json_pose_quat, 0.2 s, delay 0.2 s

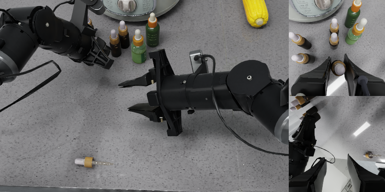R 355 30 113, 24 82 -52, -70 -23 -68, 37. L 486 105 75, 44 -34 -83, -62 -79 -1, 22. Camera 11 -15 690, 51 4 -86, 3 -100 -2
{"right": {"position": [0.355, 0.030, 0.113], "rotation": [0.481, -0.779, 0.393, 0.089], "gripper": 0.037}, "left": {"position": [0.486, 0.105, 0.075], "rotation": [0.092, 0.903, -0.314, 0.278], "gripper": 0.022}}

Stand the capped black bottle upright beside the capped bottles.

{"right": {"position": [0.385, 0.003, 0.110], "rotation": [0.481, -0.800, 0.346, -0.090], "gripper": 0.038}, "left": {"position": [0.507, 0.109, 0.062], "rotation": [0.077, 0.910, -0.283, 0.295], "gripper": 0.011}}
